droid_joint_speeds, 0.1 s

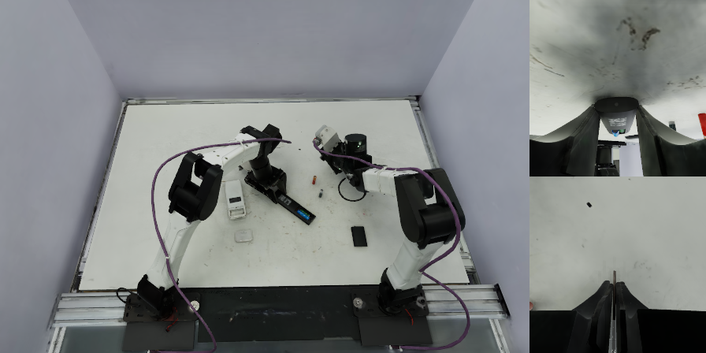R joints 11 103 50 20 -12 -32, 451 -189 58, 75 39 -53, 61 -72 34, 2. L joints -35 138 112 -64 15 -83, 336 -18 13, -14 -21 -97, 75 -66 3, 40. Camera -170 19 950, 52 0 -85, -2 -100 -2

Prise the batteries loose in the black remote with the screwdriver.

[0.02, 0.37, 0.32, 0.34, 0.45, 0.62, 1.00, 0.00, 0.00, 0.00, 0.00, 0.00, 0.00, 0.73]
